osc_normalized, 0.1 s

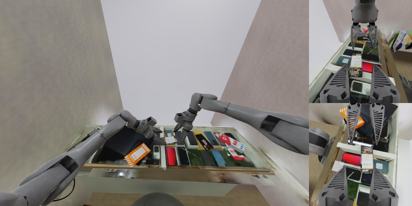R 516 -150 90, -6 30 -95, 98 18 0, 100. L 510 -34 93, 13 -73 -67, -98 -18 0, 92. Base. Camera 47 26 662, 87 0 -50, 0 -100 0

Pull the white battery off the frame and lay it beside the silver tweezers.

[0.019, 0.016, -0.029, -0.024, -0.002, -0.001, -0.05, 0.018, -0.011, -0.024, 0.000, 0.000, 0.000, -0.41, 0.000, 0.000, 0.000]
